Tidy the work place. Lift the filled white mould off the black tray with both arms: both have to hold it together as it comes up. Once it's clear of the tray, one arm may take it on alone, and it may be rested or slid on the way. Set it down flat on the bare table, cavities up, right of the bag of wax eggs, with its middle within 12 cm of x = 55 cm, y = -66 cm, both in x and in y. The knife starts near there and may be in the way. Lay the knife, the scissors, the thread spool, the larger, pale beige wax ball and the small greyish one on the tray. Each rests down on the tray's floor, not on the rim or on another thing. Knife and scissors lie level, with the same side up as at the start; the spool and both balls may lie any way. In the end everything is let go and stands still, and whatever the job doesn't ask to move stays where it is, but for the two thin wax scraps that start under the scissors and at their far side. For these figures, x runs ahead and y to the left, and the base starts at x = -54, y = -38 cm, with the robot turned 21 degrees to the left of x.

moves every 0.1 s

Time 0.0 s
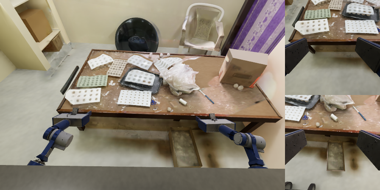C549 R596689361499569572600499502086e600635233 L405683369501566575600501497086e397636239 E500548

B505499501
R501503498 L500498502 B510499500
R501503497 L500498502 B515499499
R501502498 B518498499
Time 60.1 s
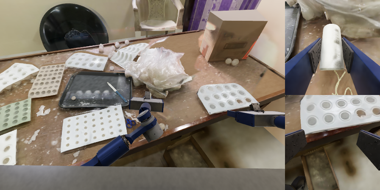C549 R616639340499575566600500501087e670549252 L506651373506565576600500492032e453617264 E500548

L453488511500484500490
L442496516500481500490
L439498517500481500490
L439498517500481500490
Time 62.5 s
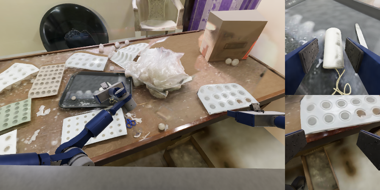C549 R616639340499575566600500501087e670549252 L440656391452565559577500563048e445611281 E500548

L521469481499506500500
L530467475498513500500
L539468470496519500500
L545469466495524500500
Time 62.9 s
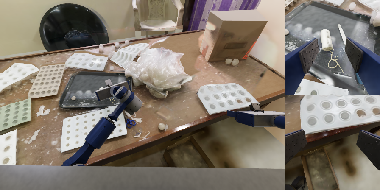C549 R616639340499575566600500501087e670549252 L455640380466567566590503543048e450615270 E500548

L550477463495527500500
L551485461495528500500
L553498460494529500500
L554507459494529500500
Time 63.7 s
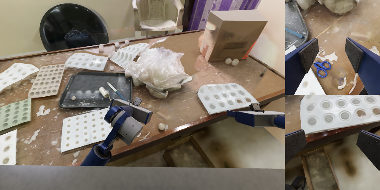C549 R616639340499575566600500501087e670549252 L501641345526578557589504454048e450623253 E500548

L552516460494529500500e505499491
L550515461495528501500e508497493
L539511470496521500500
L527508480497515500500
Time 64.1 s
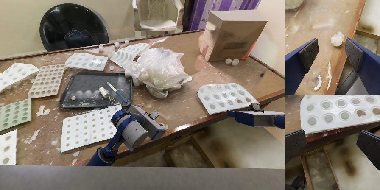C549 R616639340499575566600500501087e670549252 L520647330543582538566501425048e451622251 E500548

L513504490498507500500
L503500498
hold
hold
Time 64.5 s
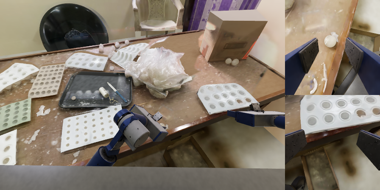C549 R616639340499575566600500501087e670549252 L522647328545582536563500422048e452622252 E500548

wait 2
L503511505
L505522509
L506523509
L507522508
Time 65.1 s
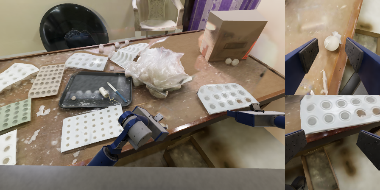C549 R616639340499575566600500501087e670549252 L524655332545582536563500422048e451622252 E500548

L507520507
L506518506e503499498
L503509503500500500475e504498497
L501502501500500500475
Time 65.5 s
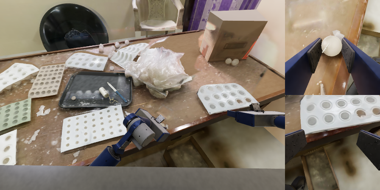C549 R616639340499575566600500501087e670549252 L526661333544582536563499422034e451622252 E500548

L500500500500501500490
L500500500501501500490
L500500500500500500490
hold
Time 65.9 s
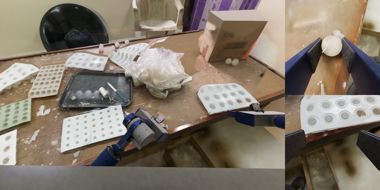C549 R616639340499575566600500501087e670549252 L526661333545582536563500422033e451622252 E500548

hold
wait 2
L497487499
L495474499
L484471508
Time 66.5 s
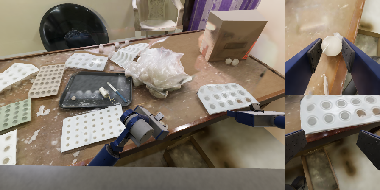C549 R616639340499575566600500501087e670549252 L525656333545582535563499422033e452621253 E500548

L473472517501499500490
L461478529501497500490
L453486537
L450487540500498500490
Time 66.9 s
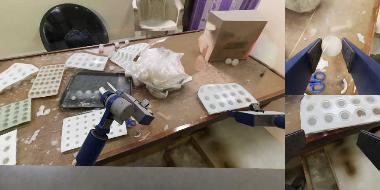C549 R616639340499575566600500501087e670549252 L509647345544582537564500424033e450620261 E500548

L451486540500497500490
L451486540
L450487540500497500490
L450486540500497500490
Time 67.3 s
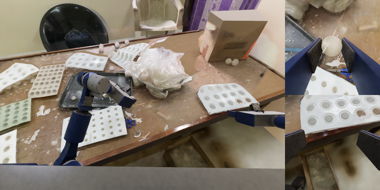C549 R616639340499575566600500501087e670549252 L487641363542582539568500426033e443617275 E500548

L450486540500498500490
L450486540500497500490
L451486540
L450488540501498500490
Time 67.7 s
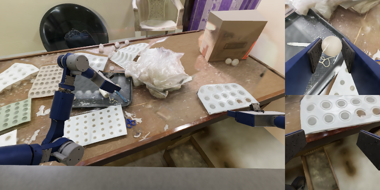C549 R616639340499575566600500501087e670549252 L463636382541582539570500429033e430610291 E500548

L449489539501497500490
L446499535500497500490
L444508532500497500490
L445519526500497500490
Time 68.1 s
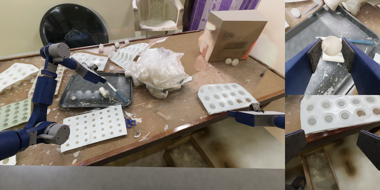C549 R616639340499575566600500501087e670549252 L443636396539582541572500431033e417604300 E500548

L446526521501496500490
L453530516500497500490
L461531513500498500490
L479531508
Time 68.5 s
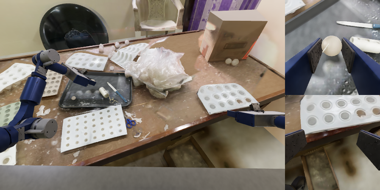C549 R616639340499575566600500501087e670549252 L422651404537582543575501434033e405602301 E500548

L494532502
L500524500
L500517499
L500507500500500500514
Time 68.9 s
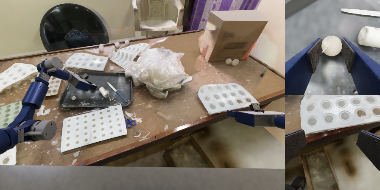C549 R616639340499575566600500501087e670549252 L421660404537582544576500435037e404603300 E500548

L500501500500500500513
hold
hold
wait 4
L497488496
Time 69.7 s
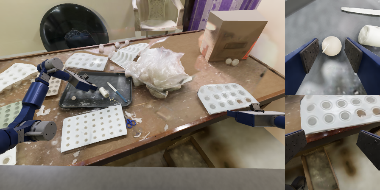C549 R616639340499575566600500501087e670549252 L421659404538582543575500434046e405604300 E500548

L494476492
L505472484498494500500
L517472475495488500500
L534480467493483500500
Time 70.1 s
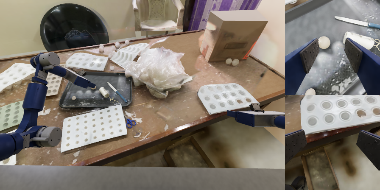C549 R616639340499575566600500501087e670549252 L425647395531584544584497446046e412608296 E500548

L544485464492478500500
L549491461492477500494
L549495461492476500494
L550502460491477500500e549501478
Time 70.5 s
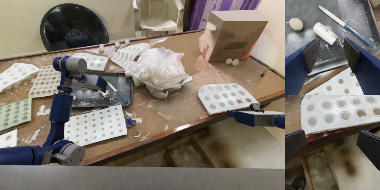C549 R616639340499575566600500501087e670549252 L445643378515590541598493481041e434612287 E500548

L549506461491477500500e545498478
L547509461491476501500
Re500502500 L528506477495488501500e522497488
L527505478495488500500
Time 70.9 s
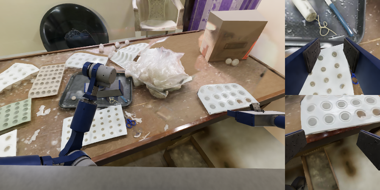C549 R616639341499575566600500501087e670549252 L461646365503594534599493511041e448610280 E500548

Re500501500 L520504483496489500500e513497493
Re500501500 L508501495e496502501
Re500501500 Le489505505
L521504483496489500500
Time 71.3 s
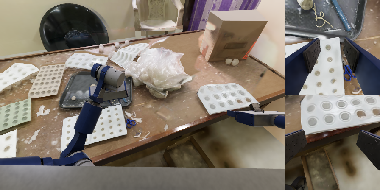C549 R616639341499575567600500501087e670550252 L466647360500595530598494521041e450610279 E500548

Re500501500 L521504483496489500500e513496494
Re500501500 L508501495e496502502
L519505483496489501500
Re500500501 L520504483497489500500e512494495
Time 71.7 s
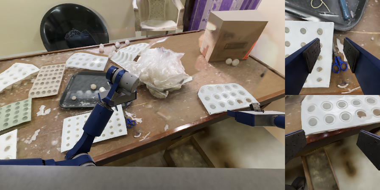C549 R616639340499575567600500501087e670550252 L474648354495597525594495534041e453608277 E500548

Re500500501 L508500495e497501502
Re500501500 Le491503506
Re500501500 Le491502507
Re500500501 Le491502507
